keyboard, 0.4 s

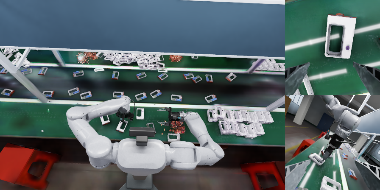R 149 1067 471, -100 0 3, 3 -50 87, 82. L -108 1188 504, 0 100 -2, -97 0 25, 82. Camera 1258, 2 85 52, 100 -3 0

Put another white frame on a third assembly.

L> d70 f4 w60 i1 q9 j1
